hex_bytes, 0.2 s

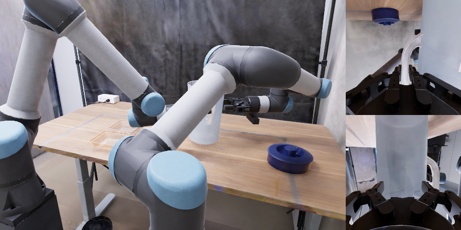R 220 304 976, -100 -1 -5, 5 0 -100, 85. L 131 291 865, 99 -10 5, -6 -7 100, 17. Camera 486, 0 34 94, 100 0 0

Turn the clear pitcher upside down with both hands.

802801820800800800000800800800800800800FFF
